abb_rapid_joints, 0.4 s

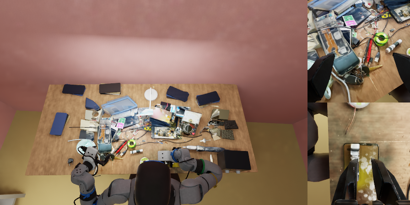R joints -36 -46 48 -52 -4 77 63, 159 -61 57, -1 40 -92, 100 6 2, 19. L joints 22 43 70 -49 -13 75 -83, 166 270 169, 73 -34 -60, -39 -92 4, 82. Camera 11 16 1092, 43 1 -90, 4 -100 1
T_ROB_R: MoveAbsJ [-35.5,-46.4,47.8,-52.5,-4.4,76.9,62.8], vmax, fine, tool0;
T_ROB_R: g_MoveTo 19.1;
T_ROB_L: MoveAbsJ [21.6,42.8,69.5,-48.6,-13.1,74.6,-83.1], vmax, fine, tool0;
T_ROB_L: g_MoveTo 81.8;

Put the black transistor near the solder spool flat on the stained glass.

T_ROB_R: MoveAbsJ [-57.0,-24.8,53.2,-25.9,-2.8,81.5,65.0], vmax, fine, tool0;
T_ROB_R: g_MoveTo 17.5;
